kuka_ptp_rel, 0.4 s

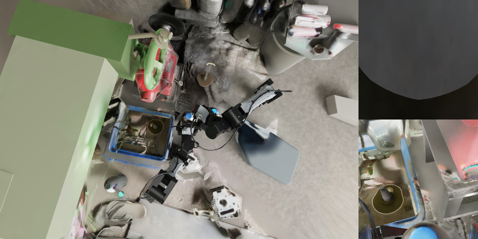R joints 84 104 116 -63 45 44, 167 15 338, 76 36 -54, 41 -91 -4, 63. L joints -75 93 30 50 -30 -6, 184 22 142, 69 -69 -19, -71 -71 -1, 74. Camera 70 182 1502, 10 -9 -99, -66 -75 0

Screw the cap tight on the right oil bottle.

R: PTP_REL {A1 0.12, A2 -0.37, A3 -0.94, A4 0.96, A5 0.26, A6 -0.32}
L: GRIP(40.8)
